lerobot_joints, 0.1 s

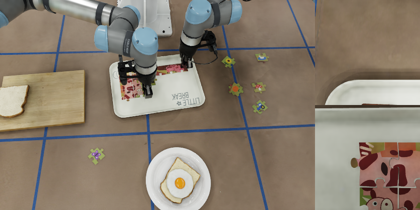R joints 25 -41 79 -86 106 155, 418 -12 19, 0 -1 -100, -99 -11 1, 55. L joints -20 -114 -104 -96 -103 -174, 303 163 17, 0 0 -100, 99 11 0, 0. Camera 852 -40 828, -41 8 -91, 8 100 5
{"right_j1.pos": 25.2, "right_j2.pos": -41.1, "right_j3.pos": 79.0, "right_j4.pos": -86.4, "right_j5.pos": 105.9, "right_j6.pos": 155.4, "right_grip.pos": 62, "left_j1.pos": -20.3, "left_j2.pos": -114.1, "left_j3.pos": -104.0, "left_j4.pos": -96.0, "left_j5.pos": -103.5, "left_j6.pos": -173.5, "left_grip.pos": 0}

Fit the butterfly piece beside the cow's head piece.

{"right_j1.pos": 26.0, "right_j2.pos": -41.0, "right_j3.pos": 83.2, "right_j4.pos": -90.8, "right_j5.pos": 106.5, "right_j6.pos": 154.8, "right_grip.pos": 63, "left_j1.pos": -20.4, "left_j2.pos": -114.1, "left_j3.pos": -103.9, "left_j4.pos": -95.8, "left_j5.pos": -103.5, "left_j6.pos": -173.5, "left_grip.pos": 0}
